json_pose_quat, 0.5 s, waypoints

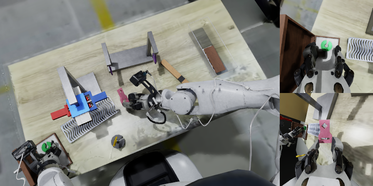R 414 -45 68, 42 74 -52, 35 -66 -67, 40. L 373 327 44, 67 22 -71, 30 -95 -1, 59. Camera 219 -15 908, 24 -11 -96, -40 -91 0
{"right": {"position": [0.414, -0.045, 0.068], "rotation": [0.406, -0.868, -0.071, -0.277], "gripper": 0.040}, "left": {"position": [0.373, 0.327, 0.044], "rotation": [0.063, -0.913, -0.141, -0.377], "gripper": 0.059}}

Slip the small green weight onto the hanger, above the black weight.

{"right": {"gripper": 0.000}, "left": {"position": [0.387, 0.331, 0.029], "rotation": [0.060, -0.912, -0.138, -0.381], "gripper": 0.058}}
